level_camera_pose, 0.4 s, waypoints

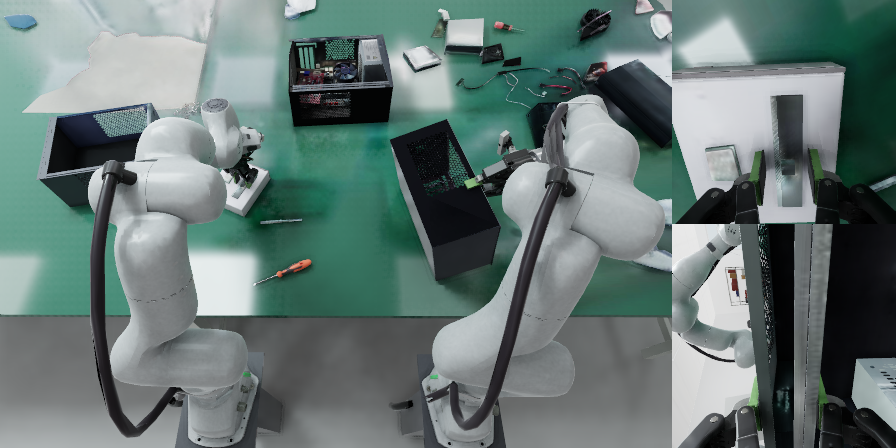R 331 888 592, -95 22 -20, 22 97 6, 44. L -321 1112 775, 0 100 0, 90 0 -44, 41. Camera 1169, -1 88 48, 100 1 0
R583722398405522480522597506044 L420778444500600500590500456041

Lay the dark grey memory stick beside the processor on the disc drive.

R546719389430570487569571513004 L418757443500600500590500456041
